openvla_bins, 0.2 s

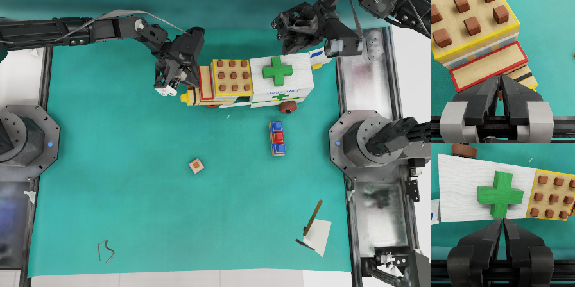R 169 -218 682, -32 37 87, -90 17 -40, 0. L -51 -156 752, 56 41 72, -33 91 -26, 0. Camera 826, 5 -18 -98

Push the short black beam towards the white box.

128 128 128 128 128 128 0 128 128 128 128 128 128 0
